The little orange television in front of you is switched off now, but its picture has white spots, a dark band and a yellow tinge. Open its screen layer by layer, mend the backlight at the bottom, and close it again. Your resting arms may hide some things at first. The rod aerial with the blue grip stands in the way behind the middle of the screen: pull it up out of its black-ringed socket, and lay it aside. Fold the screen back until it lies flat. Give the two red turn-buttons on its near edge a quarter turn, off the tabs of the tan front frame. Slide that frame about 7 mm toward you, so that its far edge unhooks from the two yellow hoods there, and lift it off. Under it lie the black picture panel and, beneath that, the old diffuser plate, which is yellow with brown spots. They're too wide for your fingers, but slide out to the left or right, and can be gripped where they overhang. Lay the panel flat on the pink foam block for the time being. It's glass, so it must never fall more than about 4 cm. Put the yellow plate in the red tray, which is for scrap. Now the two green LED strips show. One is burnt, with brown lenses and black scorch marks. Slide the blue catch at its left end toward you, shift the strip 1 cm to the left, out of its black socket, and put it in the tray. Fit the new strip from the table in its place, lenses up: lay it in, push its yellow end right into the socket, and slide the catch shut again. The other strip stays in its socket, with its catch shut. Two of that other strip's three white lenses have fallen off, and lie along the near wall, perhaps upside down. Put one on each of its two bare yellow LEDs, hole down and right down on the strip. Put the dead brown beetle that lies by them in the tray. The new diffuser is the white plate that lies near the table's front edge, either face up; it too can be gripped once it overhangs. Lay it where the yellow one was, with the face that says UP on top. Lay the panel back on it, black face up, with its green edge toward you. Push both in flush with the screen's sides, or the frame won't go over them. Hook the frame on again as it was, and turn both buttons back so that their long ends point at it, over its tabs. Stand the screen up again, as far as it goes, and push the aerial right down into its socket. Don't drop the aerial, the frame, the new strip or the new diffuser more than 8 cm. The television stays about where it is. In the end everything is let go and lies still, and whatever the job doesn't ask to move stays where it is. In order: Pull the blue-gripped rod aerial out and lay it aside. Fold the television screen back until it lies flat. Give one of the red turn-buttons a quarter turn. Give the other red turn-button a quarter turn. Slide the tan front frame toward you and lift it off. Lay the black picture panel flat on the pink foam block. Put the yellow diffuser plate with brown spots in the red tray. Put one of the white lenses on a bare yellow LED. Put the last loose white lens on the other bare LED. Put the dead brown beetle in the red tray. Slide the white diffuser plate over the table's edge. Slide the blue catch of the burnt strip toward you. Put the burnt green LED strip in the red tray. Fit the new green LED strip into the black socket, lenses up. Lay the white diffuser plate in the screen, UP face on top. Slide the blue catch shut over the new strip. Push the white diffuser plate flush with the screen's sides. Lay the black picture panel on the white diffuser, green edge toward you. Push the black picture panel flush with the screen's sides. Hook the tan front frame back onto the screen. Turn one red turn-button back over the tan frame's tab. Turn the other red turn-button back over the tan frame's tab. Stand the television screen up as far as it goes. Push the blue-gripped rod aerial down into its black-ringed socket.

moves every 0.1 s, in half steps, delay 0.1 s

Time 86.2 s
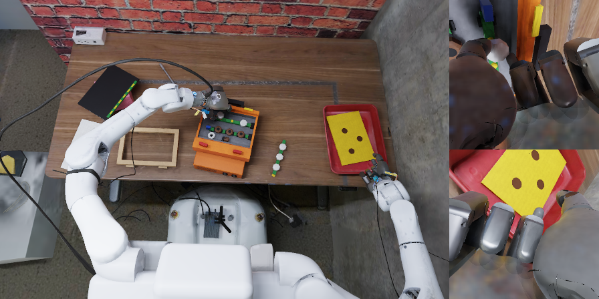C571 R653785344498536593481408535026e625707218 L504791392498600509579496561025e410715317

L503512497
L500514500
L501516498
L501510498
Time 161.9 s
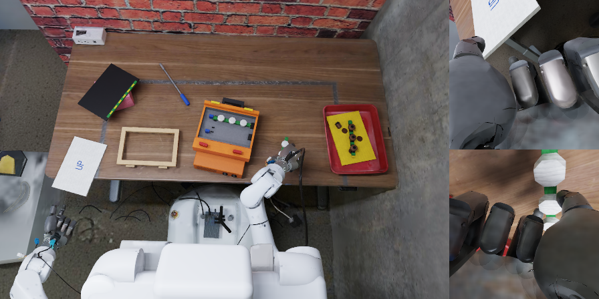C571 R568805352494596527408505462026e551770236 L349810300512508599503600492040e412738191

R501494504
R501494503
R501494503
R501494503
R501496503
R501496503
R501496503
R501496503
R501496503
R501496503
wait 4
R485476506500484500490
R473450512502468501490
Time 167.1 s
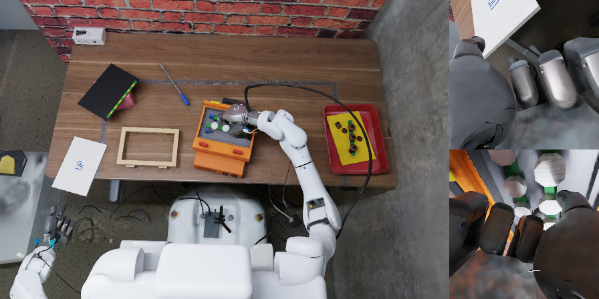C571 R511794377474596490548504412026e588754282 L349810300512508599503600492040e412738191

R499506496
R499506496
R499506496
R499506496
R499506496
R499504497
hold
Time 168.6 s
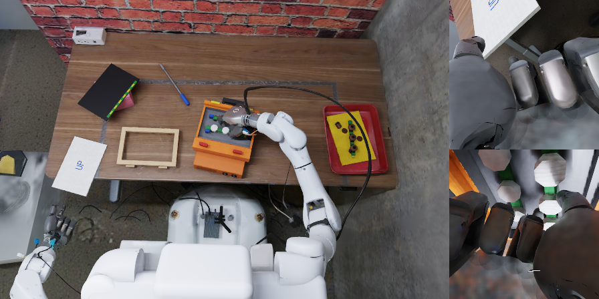C571 R511796376474596489548504413026e588755281 L349810300512508599503600492040e412738191

R504508499
R504508499
R504510499
R504508499
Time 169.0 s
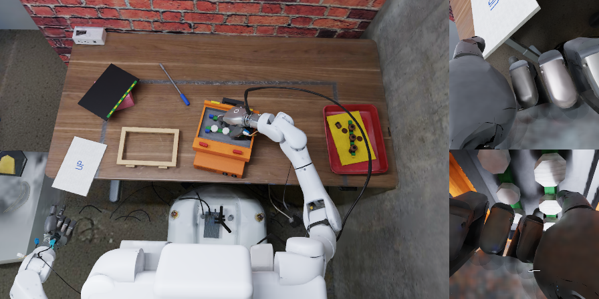C571 R511797376473596490548504413026e588755281 L349810300512508599503600492040e412738191

R504506499
R503502499
R503502499
R504502499
R504502499
R503502499
R503502499
R504502499
R504502499
R503502499
R503502499
R504502499
R504502499
R503502499
R503502499
R504502499
R504502499
R503502499
R502502501
R504502499
R503502499
hold
R504502499
R504502499
R503502499
R502502501
R504504499
R504506499
R504506499501500498490
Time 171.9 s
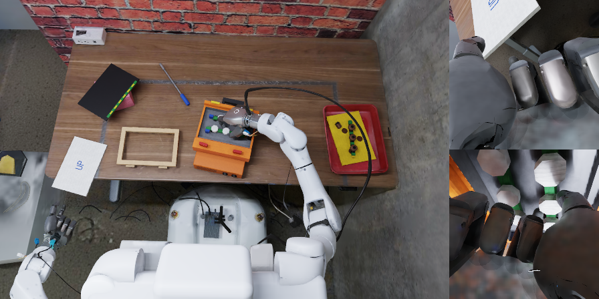C571 R511797376473596490548504413026e588755281 L349810300512508599503600492040e412738191

R504508499
R504506499
R504504499
R504504499501500498514
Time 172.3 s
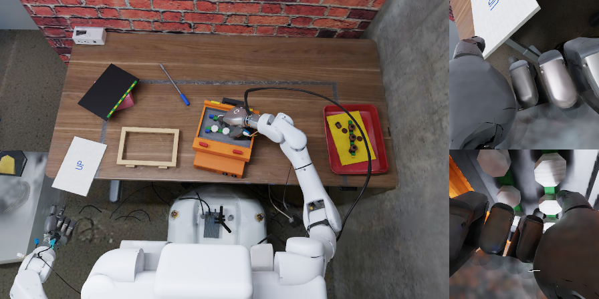C571 R511798376473596490548504413026e588755281 L349810300512508599503600492040e412738191

R504504499501500498506
R505504497
R503502499
R503502499
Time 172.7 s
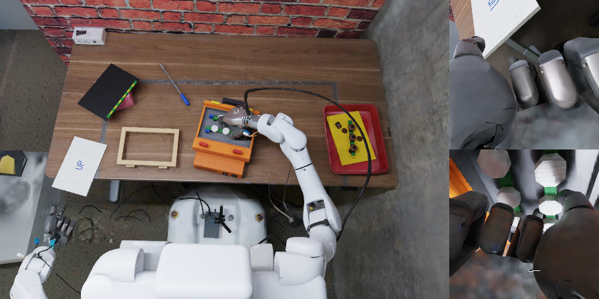C571 R512798376474596490548504413030e588755281 L349810300512508599503600492040e412738191

R504502499
R504502499
R503502499
hold
R504502499500500500483
R504502499500500500483
R504502499501500498489
R504502499499500497489
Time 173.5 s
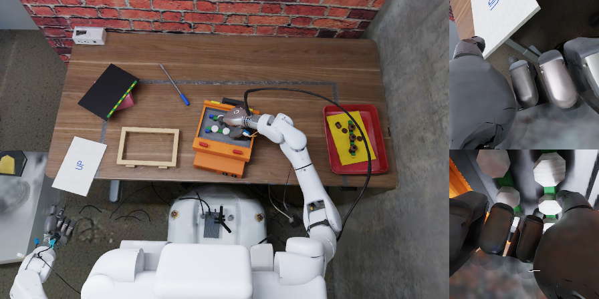C571 R511798376474596490549505413026e588755281 L349810300512508599503600492040e412738191

R504502499499500497489
R504502499
R503504499
R504502499
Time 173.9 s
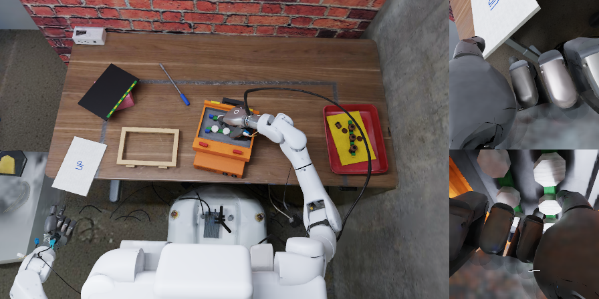C571 R512798376474596490549504413026e588755281 L349810300512508599503600492040e412738191

R509502499
R511502497
R513502498
R513504498
R513504498
R511502497
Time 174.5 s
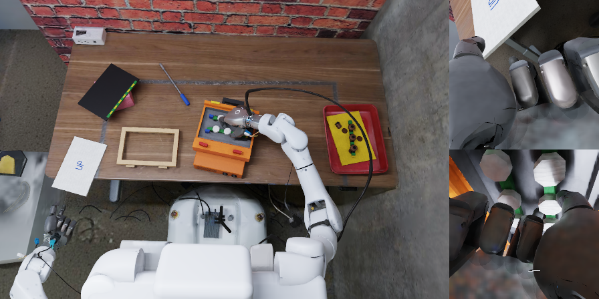C571 R513798376474596490549504413026e589755281 L349810300512508599503600492040e412738191

R509502499
R507502498
R505502497
R504502499
R504502499
R504502499
R504502499
R504502499
R504502499
R504502499
R504502499
hold
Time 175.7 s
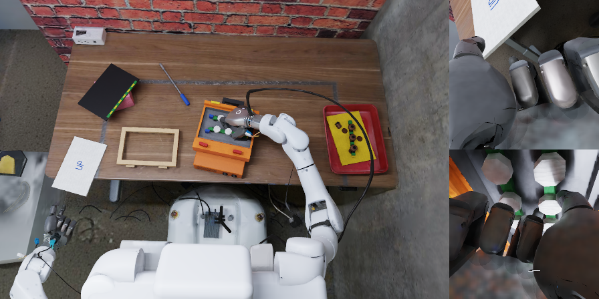C571 R514798375474596490549504413026e590755280 L349810300512508599503600492040e412738191

hold
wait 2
R505502497
R508502496
R509502497
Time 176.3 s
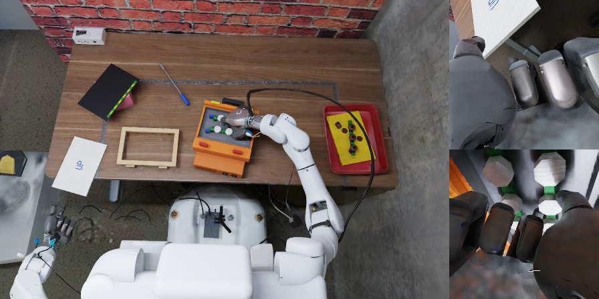C571 R515798375475596490549504413026e590755280 L349810300512508599503600492040e412738191

R509500497
R507502498
R507502498
R507502498
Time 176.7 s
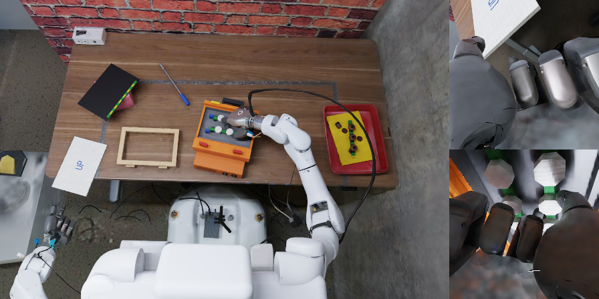C571 R515798375474596490549504413026e590755279 L349810300512508599503600492040e412738191

R507502498
R507502498
R507502498
R507502498
R507502498
R507504498
R507504498
R506504500500500500514
R504504499500500500509
R504504501
R499504502
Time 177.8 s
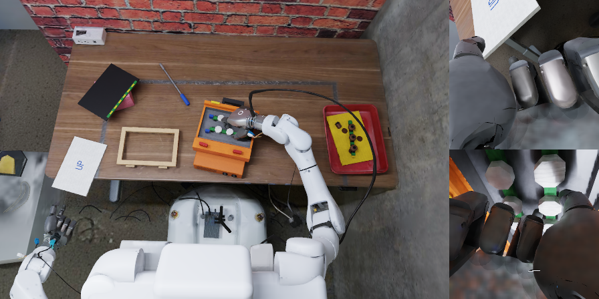C571 R516798375474596490549505413031e591754279 L349810300512508599503600492040e412738191

R499494502
R497482501
R497464501
R495450503
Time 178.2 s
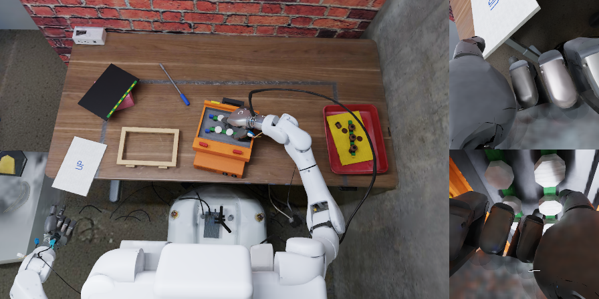C571 R516796374475596489549503413031e590755280 L349810300512508599503600492040e412738191

R475448507504508495487
R453450508508516490487
R430462502511520487495
R421476497509522484500
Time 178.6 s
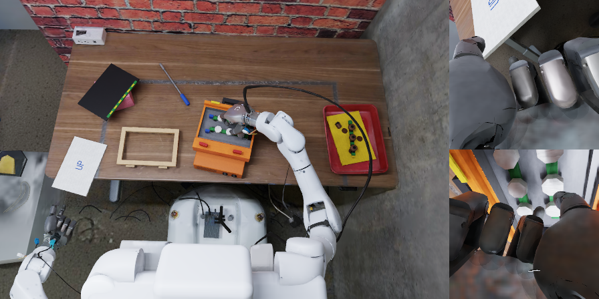C571 R512789376481598494541502409019e587756280 L349810300512508599503600492040e412738191

R420484495509520486500
R428484495508516490500
R443482500507514492500
R461484502505508497500e480496517
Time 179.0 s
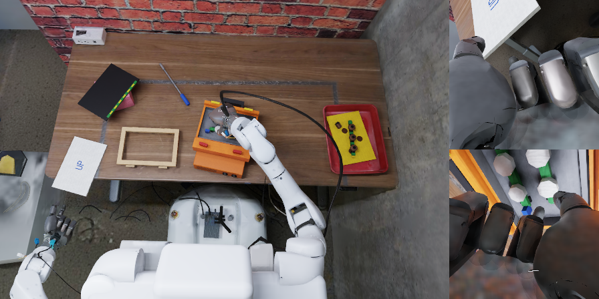C571 R500788375493600500525502403019e576760281 L349810300512508599503600492040e412738191

R468486502505506497500e488494517
R475488505506506496500
R468488502504506495500
R470488503503506497500
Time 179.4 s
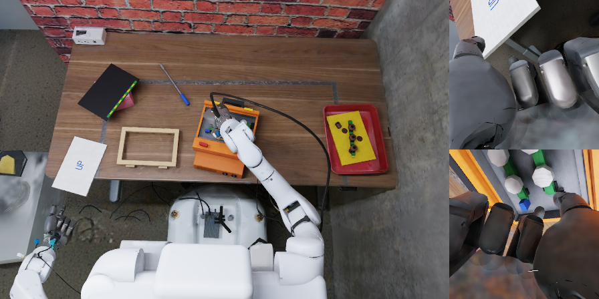C571 R497787375496600503521503402019e572760283 L349810300512508599503600492040e412738191

R473488504505504497500
R476490503505504497500
R476490503503506497500
R478490503e488492517
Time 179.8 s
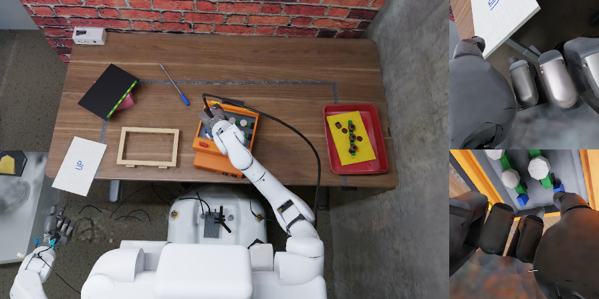C571 R493787376499600504517504402019e568760285 L349810300512508599503600492040e412738191

R484490503e499492515
R492490504
R494492504
R494492504
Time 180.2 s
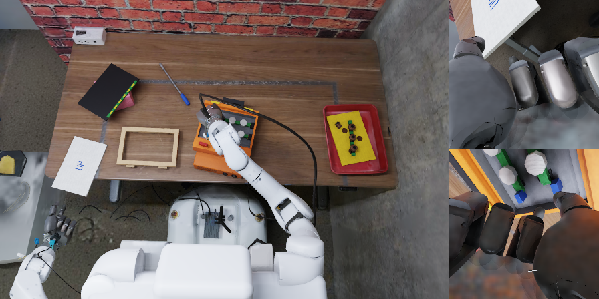C571 R492786375500600504516504401019e567759286 L349810300512508599503600492040e412738191

R494492504
R494492504
R494492504
R495494503
R496498501
hold
